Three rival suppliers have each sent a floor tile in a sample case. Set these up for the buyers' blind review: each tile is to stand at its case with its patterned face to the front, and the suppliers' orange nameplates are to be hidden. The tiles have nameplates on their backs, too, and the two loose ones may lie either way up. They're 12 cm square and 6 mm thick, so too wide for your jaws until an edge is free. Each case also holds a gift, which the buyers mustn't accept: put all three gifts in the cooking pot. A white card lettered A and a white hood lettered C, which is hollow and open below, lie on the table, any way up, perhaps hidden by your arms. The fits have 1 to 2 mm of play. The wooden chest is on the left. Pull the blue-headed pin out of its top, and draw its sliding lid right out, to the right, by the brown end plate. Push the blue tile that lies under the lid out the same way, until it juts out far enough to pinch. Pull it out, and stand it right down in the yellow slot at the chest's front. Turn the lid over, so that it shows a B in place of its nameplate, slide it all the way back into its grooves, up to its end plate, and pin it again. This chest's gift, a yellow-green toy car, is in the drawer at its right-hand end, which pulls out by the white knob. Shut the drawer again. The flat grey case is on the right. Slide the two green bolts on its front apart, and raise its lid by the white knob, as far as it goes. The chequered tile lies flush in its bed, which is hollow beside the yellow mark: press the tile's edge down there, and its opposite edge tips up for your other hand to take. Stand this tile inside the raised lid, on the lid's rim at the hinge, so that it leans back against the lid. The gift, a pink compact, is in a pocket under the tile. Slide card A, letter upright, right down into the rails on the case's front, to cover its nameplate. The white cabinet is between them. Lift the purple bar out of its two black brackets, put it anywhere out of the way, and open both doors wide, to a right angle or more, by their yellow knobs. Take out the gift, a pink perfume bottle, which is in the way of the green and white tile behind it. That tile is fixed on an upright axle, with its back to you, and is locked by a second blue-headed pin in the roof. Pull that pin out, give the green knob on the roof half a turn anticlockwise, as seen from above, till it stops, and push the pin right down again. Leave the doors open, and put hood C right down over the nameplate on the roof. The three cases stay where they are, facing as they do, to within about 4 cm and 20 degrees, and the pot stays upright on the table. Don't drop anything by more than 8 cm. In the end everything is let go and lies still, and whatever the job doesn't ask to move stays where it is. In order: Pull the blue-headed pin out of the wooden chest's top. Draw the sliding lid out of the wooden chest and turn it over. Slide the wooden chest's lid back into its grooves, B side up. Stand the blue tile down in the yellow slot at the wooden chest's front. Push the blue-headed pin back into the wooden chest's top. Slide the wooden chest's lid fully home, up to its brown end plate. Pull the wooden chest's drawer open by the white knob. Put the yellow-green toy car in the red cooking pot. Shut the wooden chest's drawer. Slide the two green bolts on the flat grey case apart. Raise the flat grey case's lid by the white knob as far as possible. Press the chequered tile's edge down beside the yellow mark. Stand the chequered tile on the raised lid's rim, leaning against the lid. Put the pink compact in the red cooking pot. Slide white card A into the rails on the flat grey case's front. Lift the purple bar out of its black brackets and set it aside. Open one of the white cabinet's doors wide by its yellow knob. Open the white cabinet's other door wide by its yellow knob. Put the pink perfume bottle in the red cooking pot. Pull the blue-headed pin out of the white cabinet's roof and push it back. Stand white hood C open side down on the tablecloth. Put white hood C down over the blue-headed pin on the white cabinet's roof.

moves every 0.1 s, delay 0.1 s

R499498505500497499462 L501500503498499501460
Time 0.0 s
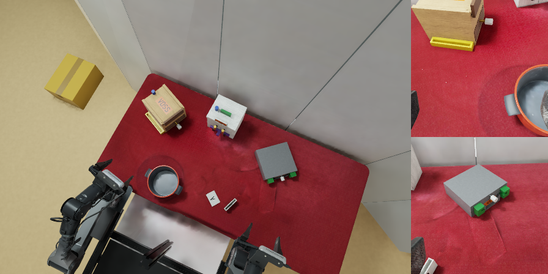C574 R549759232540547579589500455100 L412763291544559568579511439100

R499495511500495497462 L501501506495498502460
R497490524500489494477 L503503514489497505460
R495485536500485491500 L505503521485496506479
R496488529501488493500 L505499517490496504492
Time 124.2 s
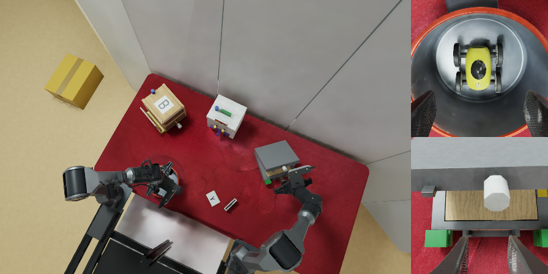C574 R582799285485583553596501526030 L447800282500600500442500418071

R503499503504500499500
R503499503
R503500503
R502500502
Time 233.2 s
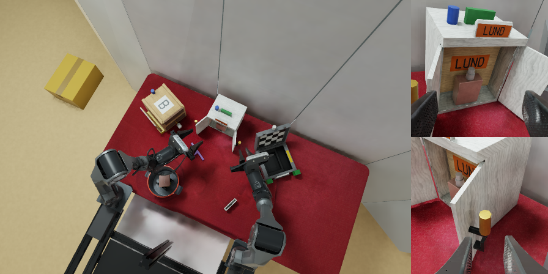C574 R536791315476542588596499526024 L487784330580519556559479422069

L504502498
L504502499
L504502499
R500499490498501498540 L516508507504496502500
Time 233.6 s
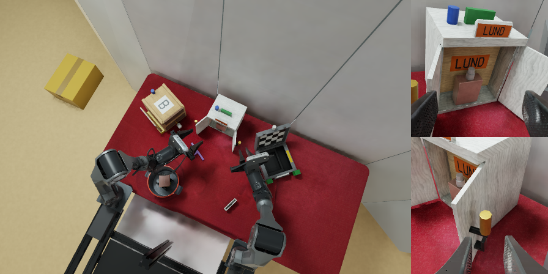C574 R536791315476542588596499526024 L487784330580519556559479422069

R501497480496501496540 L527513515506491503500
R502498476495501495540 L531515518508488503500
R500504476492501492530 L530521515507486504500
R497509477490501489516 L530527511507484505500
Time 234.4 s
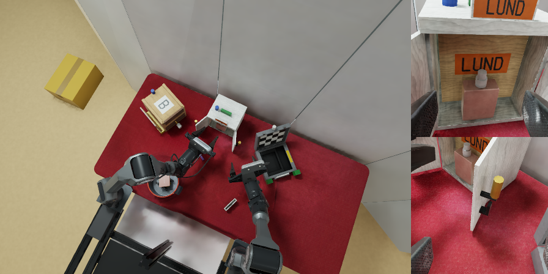C574 R535791302485556582595487527088 L503796337561517577579492439069

R493516478486500487500 L512530492502490507500
R492517475483499486500 L508526492501492506500
R490518471480498485500 L506517493501495504500
R490519470479497485500 L503510496501498503500
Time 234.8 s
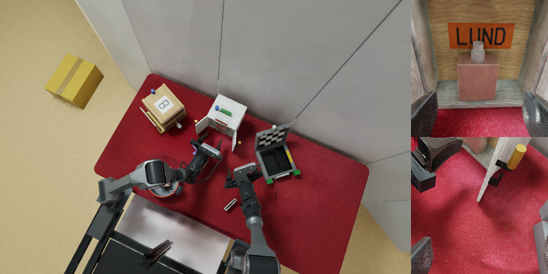C574 R532795295493569572592477531088 L506806335550520584586498449069

R491517471479496486500 L503504498
R491514473479496487500 L503502498
R490512474479496488500 L503502498
R489512475478496488500 L503503498
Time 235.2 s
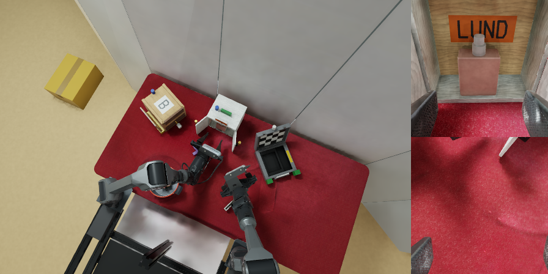C574 R529801285502584554586471541088 L506807335548521585587499451069

R490512475477495489500 L503503498
R490515474476495489500 L503503498
R490516473475496490500 L503503498
R491515473474496490500 L503503497
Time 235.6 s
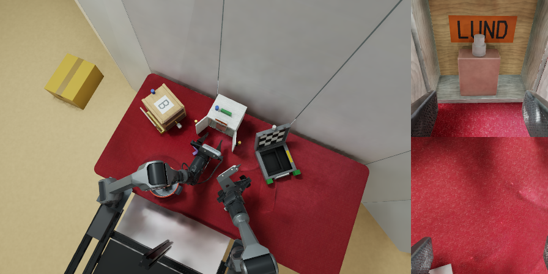C574 R526803278511593534581472552088 L506807335548521585587499451069

R491514474474496491500 L503502498
R491513474474496491500 L503501498
R491512475474496492500 L502500498
R492510477476497493500 L502500498
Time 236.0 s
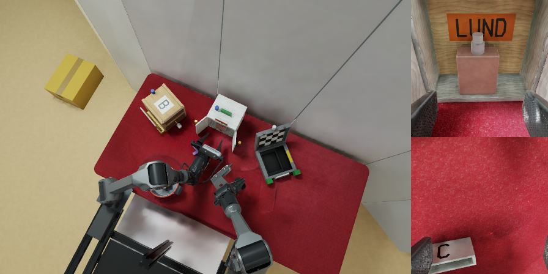C574 R523807271519598511576478562088 L507807335548521585587500451069

R493508481480498494500 L502500499
R494506483483498495500 L502501499
R494505485485498496500 L502500499
R494505486485498497500
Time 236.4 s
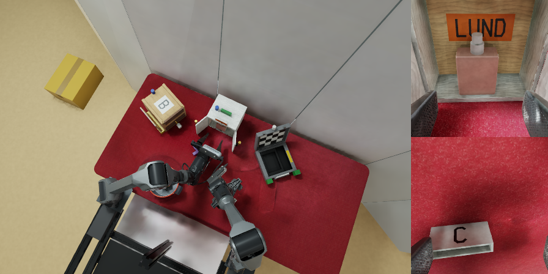C574 R522809267525596493573486567088 L507807335548521585587500451069

R495505486486499497500
R495505486486499497500
R495504487487499497500
R495503490490499498500
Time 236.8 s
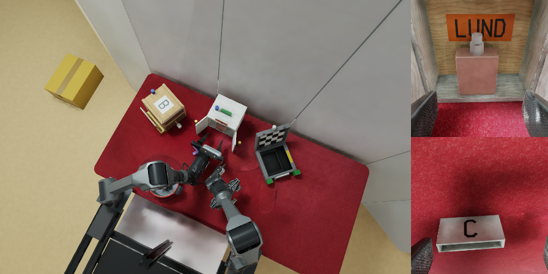C574 R521810264528594482573491568088 L507807335548521585587500451069

R496502492493499498500
R497501493495499499500
R498501494495499499500
R498501494495499499500
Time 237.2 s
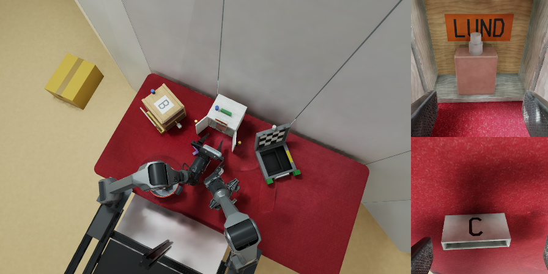C574 R520811263529593479572493569088 L507807334548521585587500451069

R498501494496499499500
R498501494496499499500
R498501494496499499500
R498501495496500499500
R498501495496500499500
R498501495496500499500
R498501495496500499500
R498501494496499499500
R498501495497499500500
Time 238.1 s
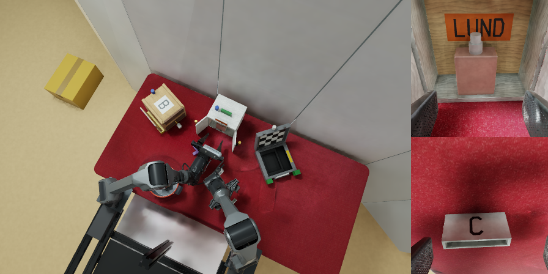C574 R520811263530593478572493569088 L507807334548521585587500451069

R498501497
R499501497
R499500498
R499501498
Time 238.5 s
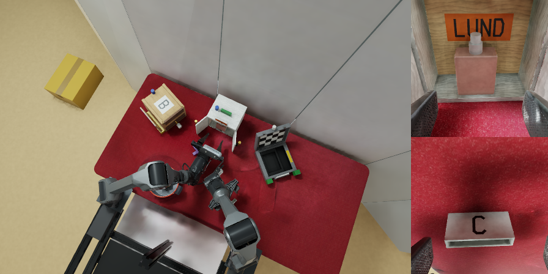C574 R520811262530593477572494569088 L507807334548521585587500451069

R499501498
R499500498
R499500498
R499501498
R499501498
R499500498
R499500498
R501508495495501499500 L502502506
R502516492492502498500 L505503511
R504524489491503497500 L510506523
R505527488491504497500 L513510533
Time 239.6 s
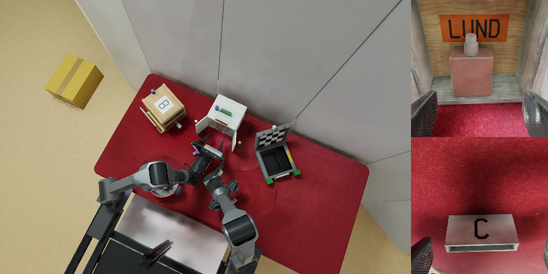C574 R520814261531591472572496569088 L509807335549519585586500450069

R505522491494503498500 L513512536
R504516493497503499500 L513512534498500502500
R503508495 L511510528498500502500
R503505496 L510509523
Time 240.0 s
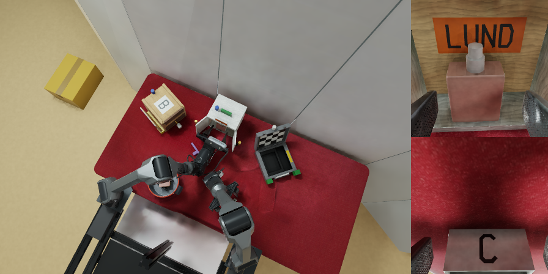C574 R521820259532588467573499568088 L514810346549519585587500450069

R503503496499501500469 L507507517
R502503496499501500469 L505506513
R502503496499501500483 L502505508
R502502496 L501504505
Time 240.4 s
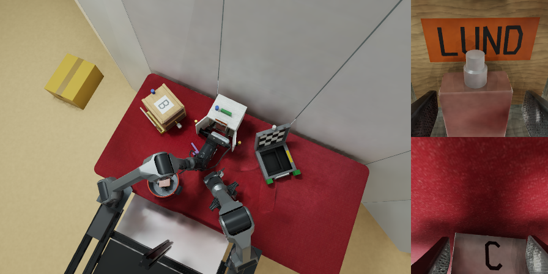C574 R521820259532589467573499568058 L516812351549520585587501450069

R502499496 L500503503498500501469
R502496496 L499503503498500501469
R500492496502502502500 L499503503498500501483
R498487497505502504500 L498502503498500500489
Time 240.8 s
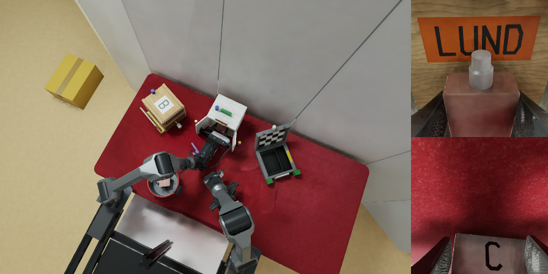C574 R521820259532589467573499568057 L517812351549520585587501450049

R494486498511503507500 L498500501498500500489
R490488500515504510500 L497499500498500500489
R487490502518504512500 L492496491497500501490
R485490503520505513500 L488494483495500502490
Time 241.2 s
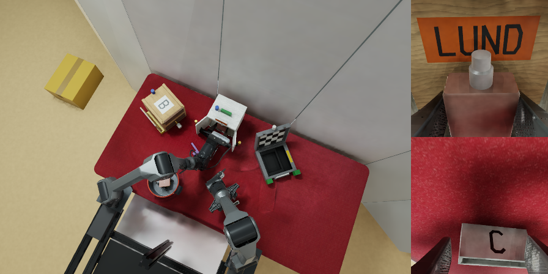C574 R519816259524594477575497566057 L516812351549520585587501450049

R485489503520505513500 L483493473494500502490
R486489503519504512500 L482492468493499502490
R489492502514503510500 L485492474494499501490
R490493502512503509500 L487491479494498500490
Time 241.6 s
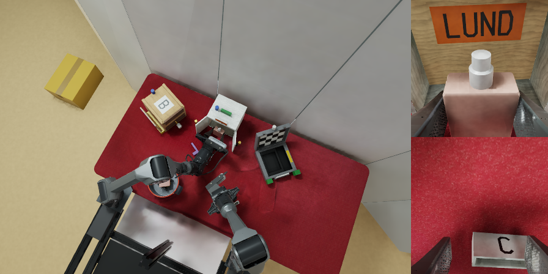C574 R516812259511599497579494561057 L511811343549527583586503449049

R491493502511503508500 L487492483494498500490
R492493502510503507500 L488493484494499500490
R493494502509502506500 L490494487495499500490
R494495501507502505500 L492495489496499500490
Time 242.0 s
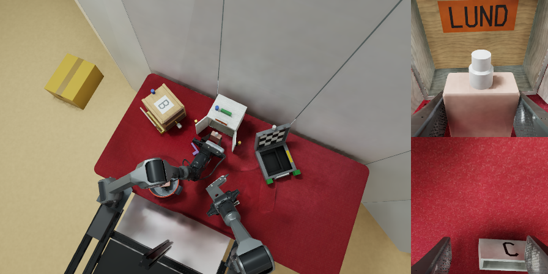C574 R514810260503600507581493559057 L508810337548531582586502449049

R495496501505501504500 L493495492497499499490
R494495501507502505500 L493495494495499500490
R494493501508502506500 L492494495493500500490
R493492501510502507500 L492494495491500500490
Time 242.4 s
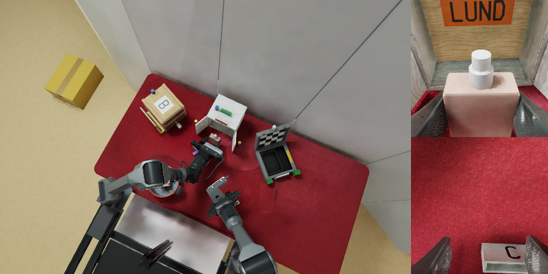C574 R512809260499599513582493557057 L506809334548534581586502449049

R493491501510502508500 L491494496491500500490
R494493501508502506500 L492495498493499500490
R495496501505502504500 L493496500495499499490
R497498502503501502500 L495497502497499499490
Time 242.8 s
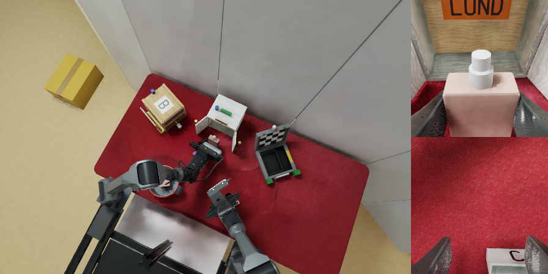C574 R511807260493597522583493555057 L505808331549540577585498448049

R498499501 L496497502
R498499501 L497496503
R498499500 L497496503
R498499500 L497496503
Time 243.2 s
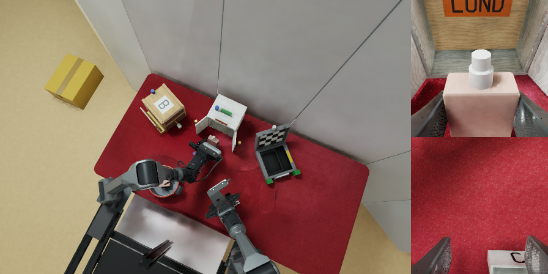C574 R511807260493597522584494554057 L505808331548541577585498448049

R499499500 L497496503
R499498501 L497496503
R499498501 L497496503
L498497502
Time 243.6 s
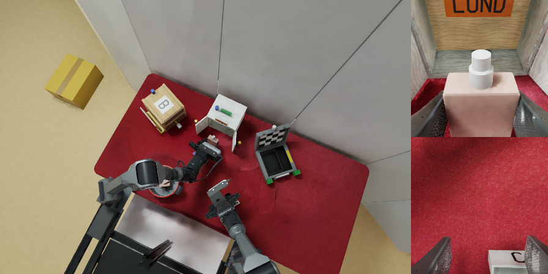C574 R511807260493597522584494554057 L504808331548542577585498448049

R499499501 L499498501
hold
hold
R498497505508501505500 L496496502492501500490
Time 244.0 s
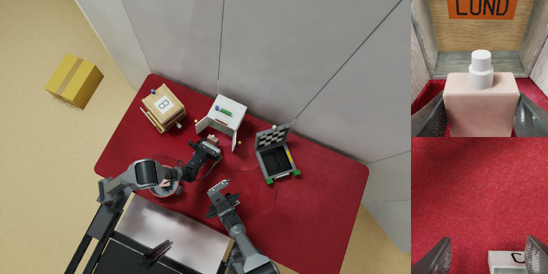C574 R510807260493597523584494554057 L504808332548542577586497448049

R496494509514503508500 L492493505485503501490
R500500521518504509500 L487490504480505501490
R505507532519505508500 L485489502478507501490
R509514539520504507500 L481487495478509501490
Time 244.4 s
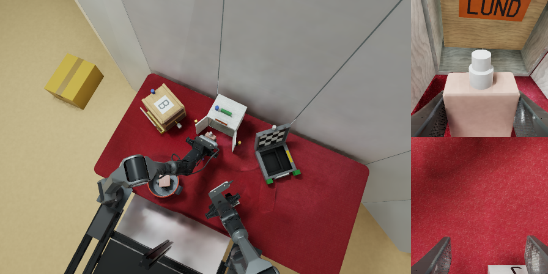C574 R510807264486592536586493551057 L501805333550554568585487449049

R511520539519503507500 L479486491478511501490
R509520533518501508500 L474484485479511502490
R506518528517500510500 L471482481479511502490
R501511517511499508500 L480488484486509501490
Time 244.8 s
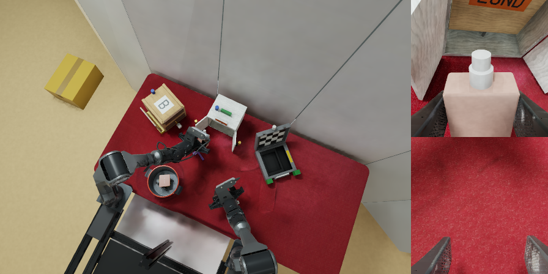C574 R513813275481581555589491545057 L493798331555568548579473445049

R499506511509500509500 L480489481487508501490
R499505508509500510500 L476488479486508501490
R499506506508501509500 L476487477486509501490
R498503504506500508500 L477490472485509503490
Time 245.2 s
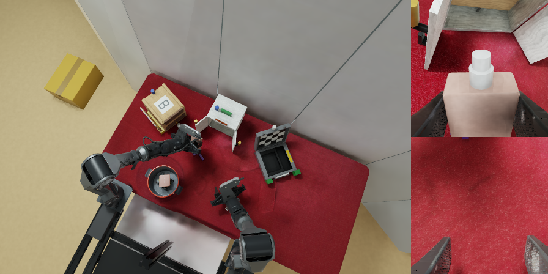C574 R514815280473572564590495543057 L485793326559575531575465444049

R498502502505500507500 L479494465484509504490
R498502500503500505500 L482498467486507504490
R498502499502500503500 L486504463486506506490
R499502498 L489507460485505508490
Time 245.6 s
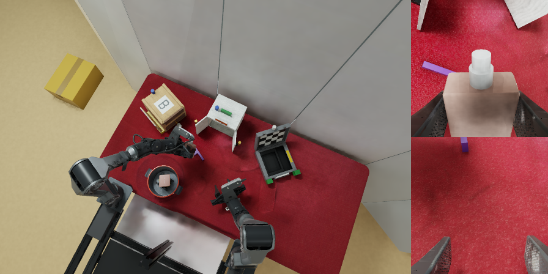C574 R513815281469566569591498542057 L478790316558580514572458444049

R500502498 L491508463487504508490
R501503498 L489510460487505510490
R501503498 L487511459487505512490
R500503498 L488511464488504511490
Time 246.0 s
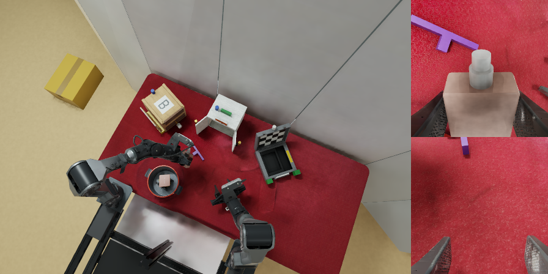C574 R513815281469565569591499542057 L474793305550586501574457447049

R500503498 L483511464488503513490
R500503498 L479510463489502515490
R500503498 L482509469491502513490
R500503498 L476509471492501516490
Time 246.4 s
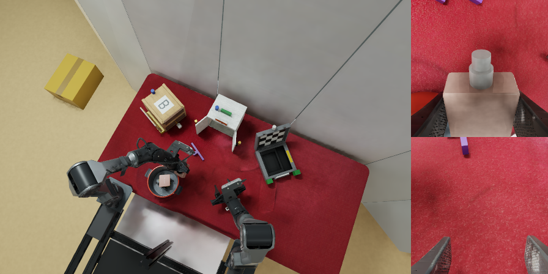C574 R513815281469565569591499542057 L469796295538592490578462451049

R500503498 L471509470493501519490
R500502498 L477507477494500515490
L475505480496499516490
L475504483497499516490
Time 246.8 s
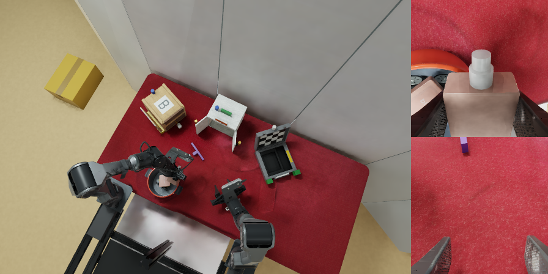C574 R513816281469565569591499542057 L461798287522596483584473453049

L475504484498499515490
L476503487499499514490
L479501489499499512490
L482501491500499511490
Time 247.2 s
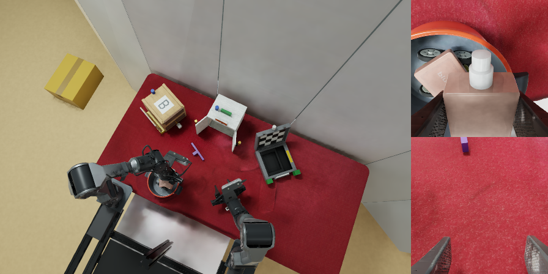C574 R513816281469565569591499542057 L454799284509598483588485455049

L484501492500500510490
L486501493500500509490
L489501494499500507490
L490501495499500506490
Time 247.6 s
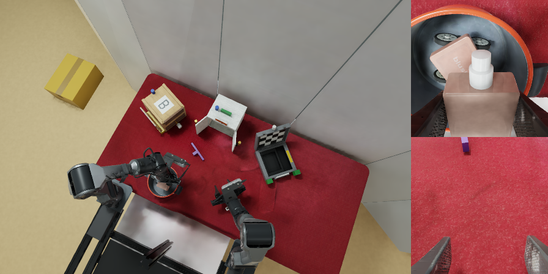C574 R513816281469565569591499542057 L450799282500599484590493457049

L489500495500500506490
L488500495500500507490
L490500495500501506490
L493501495499501505490
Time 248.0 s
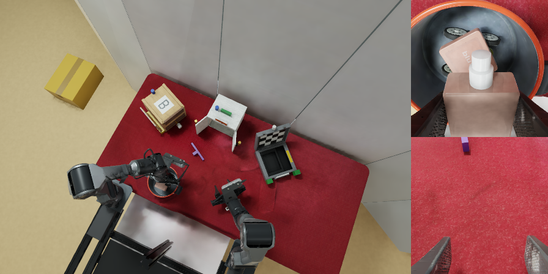C574 R513816281469565569591499542057 L448799282496599485591497458049

L496501496499501503490
L497501496
L497501496
L497501496
